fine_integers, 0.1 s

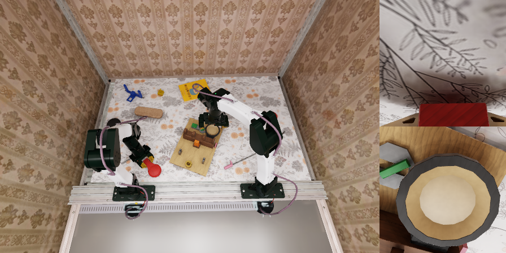R 308 -88 104, 1 0 -100, 1 -100 0, 92. L 148 254 16, -36 -34 -87, 69 -72 0, 29. Camera -169 16 958, 49 2 -87, -1 -100 -3
30793,-8764,10405,31401,93,113,9202,14791,25375,1630,26597,10635,-7108,2912

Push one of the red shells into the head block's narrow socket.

30502,-8271,11626,32039,-989,-21,9299,14830,25373,2975,26613,10601,-7063,0
